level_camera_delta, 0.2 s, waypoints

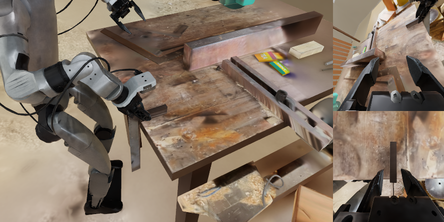R -57 476 483, 51 82 26, 45 0 -90, 38. L -96 341 753, 66 47 -58, -73 56 -39, 55. Camera 497, 0 70 72, 100 -1 0

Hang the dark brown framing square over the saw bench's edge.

R492484496500500500501 L498528530498490519501
